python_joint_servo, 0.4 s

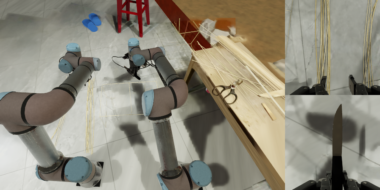R joints 108 -40 48 -98 -89 153, 731 69 120, -3 1 -100, 71 -70 -3, 24. L joints 89 -71 91 -101 -82 -13, 576 458 168, -13 14 -98, -19 97 16, 45. Camera -98 -16 1043, 56 1 -83, 3 -100 0
right.servo_j([1.879, -0.691, 0.845, -1.710, -1.549, 2.668])
right.gripper.move(0.024)
left.servo_j([1.547, -1.232, 1.580, -1.770, -1.437, -0.230])
left.gripper.move(0.045)

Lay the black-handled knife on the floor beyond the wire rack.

right.servo_j([1.908, -0.545, 0.827, -1.853, -1.569, 2.697])
right.gripper.move(0.000)
